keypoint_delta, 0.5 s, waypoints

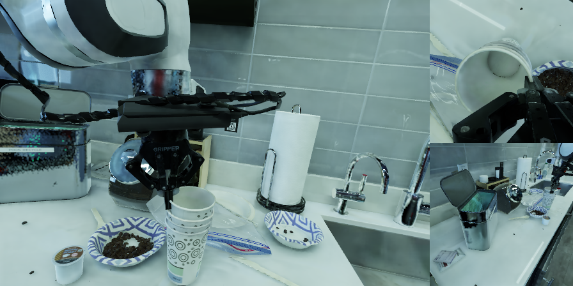R -61 184 343, 11 99 5, -94 11 -31, 2. Camera 341, 2 20 98, 99 -11 0

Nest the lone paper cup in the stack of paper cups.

R495505498499501496508500499
